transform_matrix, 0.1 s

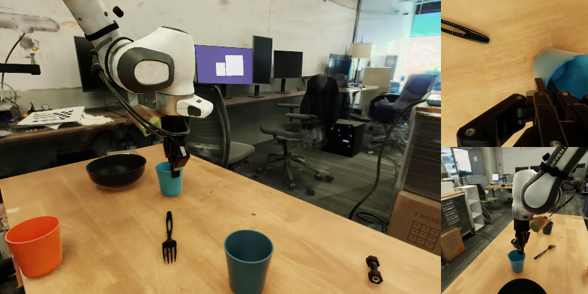R 591 71 80, 2 13 -99, 18 98 13, 3. Camera 265 -474 351, 64 71 -31, 75 -67 1
matrix: -0.984 0.175 0.018 0.591 0.176 0.975 0.134 0.071 0.006 0.135 -0.991 0.080; gripper: 0.003

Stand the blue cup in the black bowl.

matrix: -0.984 0.176 0.016 0.590 0.177 0.975 0.133 0.071 0.008 0.133 -0.991 0.089; gripper: 0.000
